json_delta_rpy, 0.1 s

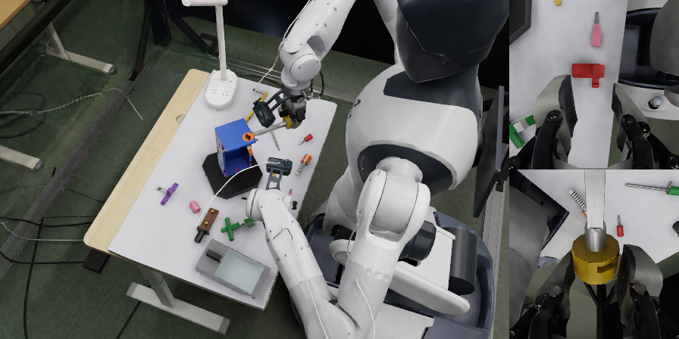R 297 -64 231, 1 0 -100, 70 -71 1, 40. L 254 133 110, 1 -56 -83, -99 -12 7, 35. Camera 110 743 1244, 19 -51 -84, -94 -35 0

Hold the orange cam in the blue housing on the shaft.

{"right": {"grip": 0.00}, "left": {"position": {"x": -1.4, "y": 1.1, "z": -2.0}, "rotation": {"roll": 1.1, "pitch": -1.1, "yaw": -0.5}}}
